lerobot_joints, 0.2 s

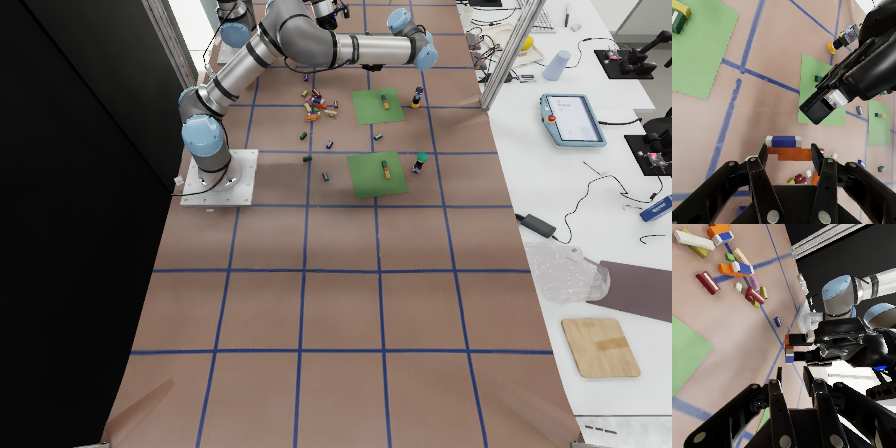R joints 111 -35 49 -53 -49 129, 479 145 123, -79 39 -47, -32 38 87, 34. L joints -87 -88 -143 -19 66 -17, 419 154 101, 33 -38 -87, 19 -87 45, 63. Camera 416 -1107 1033, 0 47 -88, 100 1 0
{"right_j1.pos": 111.0, "right_j2.pos": -35.2, "right_j3.pos": 49.2, "right_j4.pos": -52.9, "right_j5.pos": -49.2, "right_j6.pos": 129.0, "right_grip.pos": 38, "left_j1.pos": -87.2, "left_j2.pos": -88.3, "left_j3.pos": -143.1, "left_j4.pos": -19.4, "left_j5.pos": 66.4, "left_j6.pos": -16.8, "left_grip.pos": 72}

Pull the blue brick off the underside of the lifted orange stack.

{"right_j1.pos": 111.1, "right_j2.pos": -35.5, "right_j3.pos": 50.0, "right_j4.pos": -53.5, "right_j5.pos": -49.2, "right_j6.pos": 129.0, "right_grip.pos": 39, "left_j1.pos": -87.4, "left_j2.pos": -88.4, "left_j3.pos": -142.8, "left_j4.pos": -19.6, "left_j5.pos": 66.5, "left_j6.pos": -17.0, "left_grip.pos": 69}
